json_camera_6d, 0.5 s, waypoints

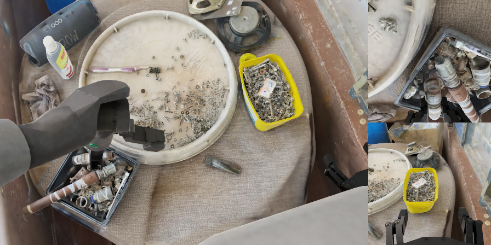R 302 59 713, -27 -76 59, 96 -27 10, 72. L -200 77 865, -26 36 90, 11 93 -34, 18. Camera 915, 0 -33 -94
{"right": {"position": [0.302, 0.059, 0.713], "rotation": [-0.087, -0.595, -0.799, 0.958, -0.271, 0.097], "gripper": 0.072}, "left": {"position": [-0.200, 0.077, 0.865], "rotation": [0.959, -0.011, 0.285, 0.112, 0.934, -0.338], "gripper": 0.018}}

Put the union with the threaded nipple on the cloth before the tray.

{"right": {"position": [0.302, 0.059, 0.713], "rotation": [-0.088, -0.594, -0.799, 0.958, -0.272, 0.096], "gripper": 0.072}, "left": {"position": [-0.142, 0.110, 0.826], "rotation": [0.945, -0.055, 0.323, 0.168, 0.928, -0.333], "gripper": 0.000}}
